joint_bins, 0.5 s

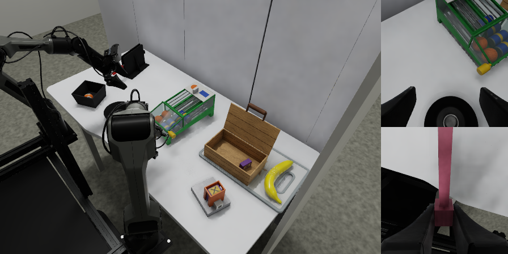R joints 53 97 -54 5 59 30, 134 -81 78, -15 0 -99, 33 -94 -5, 20. L joints -3 69 -43 -30 36 53, 293 212 191, 52 -38 -77, -59 -81 0, 80. Camera -122 -603 836, 48 49 -73, 72 -70 0

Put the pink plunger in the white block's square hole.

99 85 156 117 126 64 34 128 128 128 128 128 128 204
